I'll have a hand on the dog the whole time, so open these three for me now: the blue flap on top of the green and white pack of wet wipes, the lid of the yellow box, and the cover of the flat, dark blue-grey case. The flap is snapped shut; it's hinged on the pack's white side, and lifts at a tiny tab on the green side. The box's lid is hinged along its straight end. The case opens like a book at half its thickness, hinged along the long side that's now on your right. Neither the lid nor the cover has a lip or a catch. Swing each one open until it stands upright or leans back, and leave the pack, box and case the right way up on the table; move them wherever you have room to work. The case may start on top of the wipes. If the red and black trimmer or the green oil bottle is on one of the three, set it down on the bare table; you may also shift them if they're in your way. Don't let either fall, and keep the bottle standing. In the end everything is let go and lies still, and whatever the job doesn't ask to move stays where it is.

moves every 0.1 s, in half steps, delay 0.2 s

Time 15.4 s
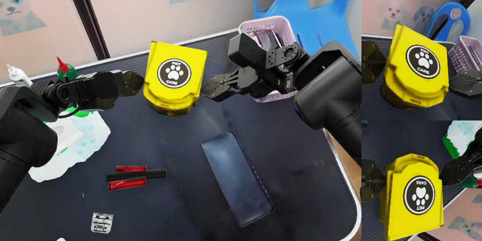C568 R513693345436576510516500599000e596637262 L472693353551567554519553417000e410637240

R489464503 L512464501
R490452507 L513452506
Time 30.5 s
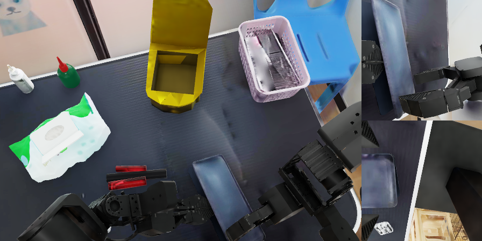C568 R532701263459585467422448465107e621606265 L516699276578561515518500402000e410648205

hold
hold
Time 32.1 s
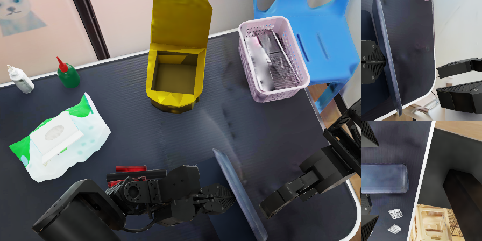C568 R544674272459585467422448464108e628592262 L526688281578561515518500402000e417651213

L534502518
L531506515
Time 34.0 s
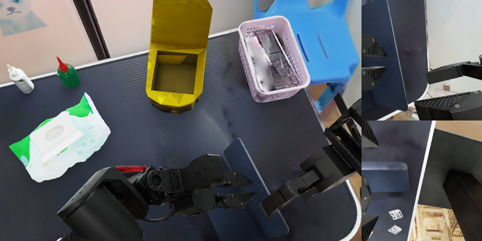C568 R544674273459585467422448465108e628592262 L533686285578561515518500402024e423653218

L467482491500500500540
L470482489500500500534
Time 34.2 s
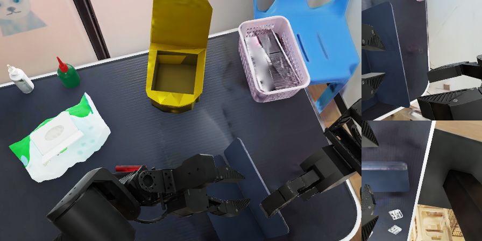C568 R544674273459585467422448465108e628592262 L530684284578561515518500402046e421652217

L473484492500500500538
L479486494500500500526
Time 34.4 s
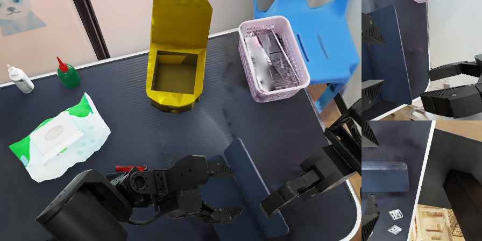C568 R544674273459585467422448465108e628592262 L527682283577562515518500402070e418651216

L485492496498500499521
L489494495498500499512
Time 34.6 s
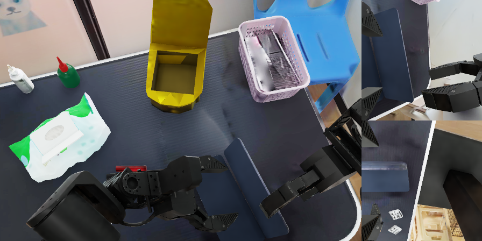C568 R544674273459585467422448465108e628592262 L525681282577562515518501402092e416651215

L493496496500500500506
L497498497
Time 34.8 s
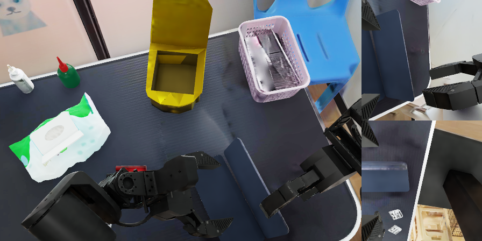C568 R544674273459585467422448465108e628592262 L523680282577562515518500402104e415650215

hold
hold
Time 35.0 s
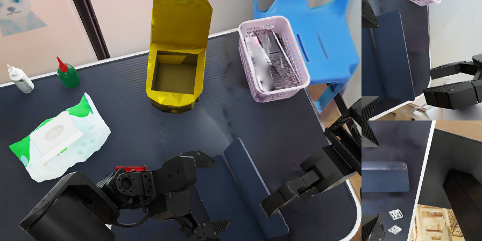C568 R544674273459585467422448465108e628592262 L523680282577562515519500402108e415650215

hold
hold
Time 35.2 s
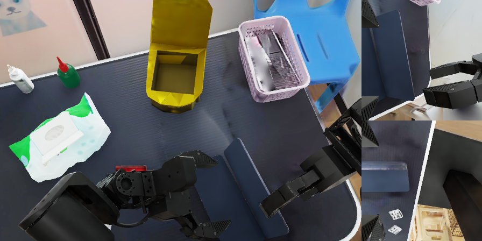C568 R544674273459585467422448465108e628592262 L523680282577562515518500402108e415650214

hold
hold
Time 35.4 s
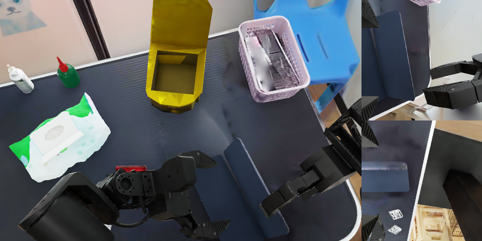C568 R544674273459585467422448465108e628592262 L523680282577562515519500402108e415650214

hold
hold
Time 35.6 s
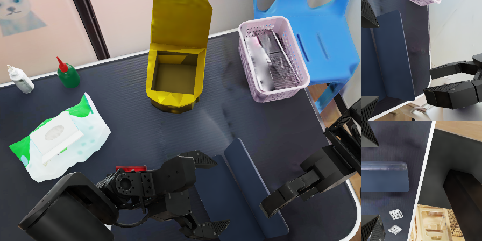C568 R544674273459585467422448465108e628592262 L523680282577562515518500402108e415650214

hold
hold
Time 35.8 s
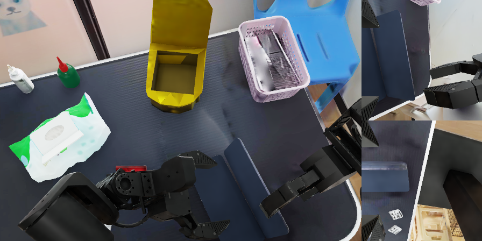C568 R544674273459585467422448465108e628592262 L523680282577562515518500402108e415650214

hold
hold
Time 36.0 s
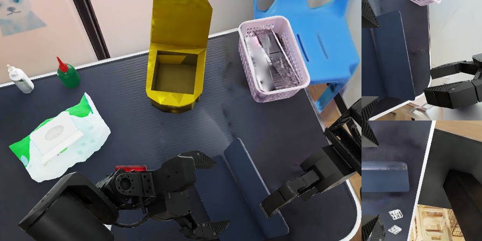C568 R544674273459585467422448465108e628592262 L523680282577562515518500402108e415650214

hold
hold
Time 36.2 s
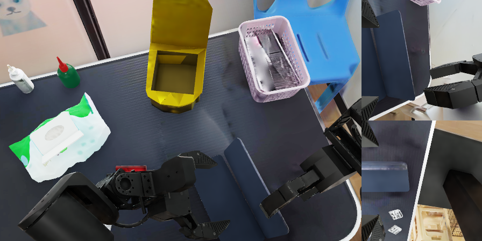C568 R544674273459585467422448465108e628592262 L523680282577562515518500402108e415650214

done
